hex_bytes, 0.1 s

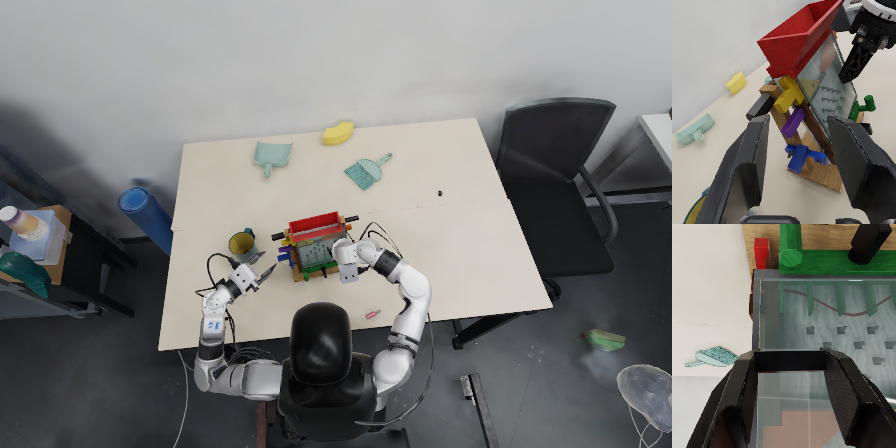R -7 963 450, -13 86 49, -97 0 -24, 40. L -197 879 377, 66 16 73, 66 34 -67, 39. Camera 1110, -2 88 48, 100 2 0

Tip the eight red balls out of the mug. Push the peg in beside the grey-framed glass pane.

7FF8207FF800800800FFF800800800800800800863
